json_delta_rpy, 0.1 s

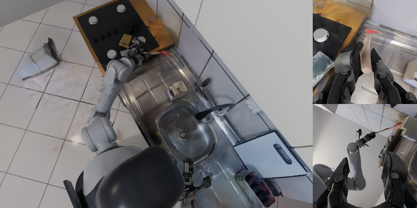R 297 -62 200, 46 81 35, 45 13 -88, 58. L 419 582 275, 84 31 -44, 37 -93 6, 10. Camera 153 25 1203, 16 26 -95, 86 -51 0

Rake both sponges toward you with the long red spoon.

{"left": {"position": {"x": 4.5, "y": 2.2, "z": -13.7}, "rotation": {"roll": -0.1, "pitch": 1.2, "yaw": 0.2}, "grip": 0.00}}
